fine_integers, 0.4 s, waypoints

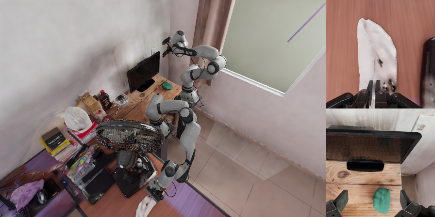R 356 -331 451, 51 0 -86, 1 -100 1, 89. L -407 789 107, 11 41 -91, 99 -8 8, 9. Camera -613 931 1477, 39 -49 -78, -78 -62 0
35582,-33130,45102,30250,263,8248,8895,-40717,78863,10658,-20785,-19618,-5386,907

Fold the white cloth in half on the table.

35581,-33130,45101,30250,263,8248,8897,-35577,78693,6746,-21257,-19301,-5956,23
